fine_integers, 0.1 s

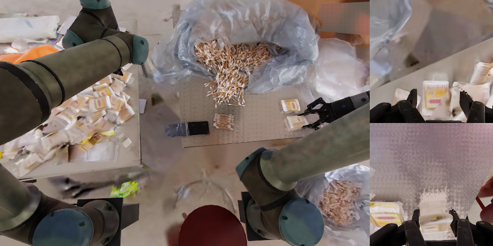R 346 -511 23, -2 64 -77, -100 -4 -1, 47. L 599 230 70, -1 0 -100, -93 36 1, 65. Camera 79 5 762, 35 -3 -94, -4 -100 2
34556,-51105,2271,-18594,17850,6653,4680,59937,23030,7030,17710,-25899,-99,6539

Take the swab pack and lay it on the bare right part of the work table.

34463,-51029,1957,-18565,17853,6686,669,60239,23414,6837,17729,-25901,-110,6577
